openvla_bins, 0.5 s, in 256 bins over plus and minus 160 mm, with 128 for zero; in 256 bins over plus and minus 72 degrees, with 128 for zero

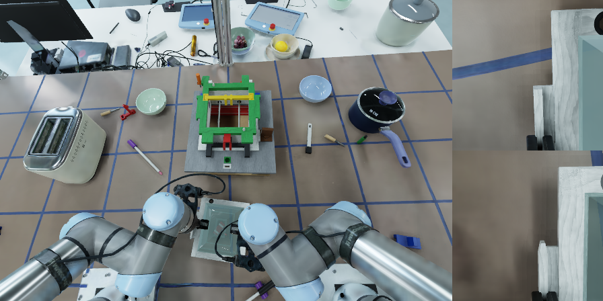R 80 269 685, 6 42 91, -99 -10 11, 6. L -112 248 707, 5 41 91, 99 11 -11, 6. Camera 795, -6 -41 -91

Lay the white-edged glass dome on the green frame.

124 99 71 128 128 128 0 125 99 71 128 128 128 0
